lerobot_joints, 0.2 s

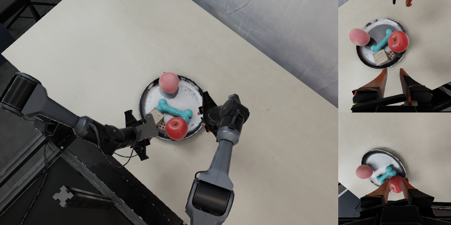R joints 15 113 -85 24 65 39, 342 -73 119, -4 34 -94, -46 -84 -28, 31. L joints -75 89 -48 36 45 -65, 179 39 106, 48 -9 -87, -47 -86 -18, 32. Camera 37 -187 1177, 22 19 -96, 66 -75 0
{"right_j1.pos": 14.7, "right_j2.pos": 113.1, "right_j3.pos": -84.5, "right_j4.pos": 23.9, "right_j5.pos": 64.5, "right_j6.pos": 39.3, "right_grip.pos": 31, "left_j1.pos": -74.6, "left_j2.pos": 88.6, "left_j3.pos": -47.9, "left_j4.pos": 35.7, "left_j5.pos": 45.5, "left_j6.pos": -65.0, "left_grip.pos": 32}

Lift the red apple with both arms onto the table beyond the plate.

{"right_j1.pos": 15.2, "right_j2.pos": 115.5, "right_j3.pos": -86.5, "right_j4.pos": 24.6, "right_j5.pos": 66.1, "right_j6.pos": 39.7, "right_grip.pos": 31, "left_j1.pos": -76.4, "left_j2.pos": 90.7, "left_j3.pos": -49.7, "left_j4.pos": 37.3, "left_j5.pos": 46.8, "left_j6.pos": -67.1, "left_grip.pos": 31}
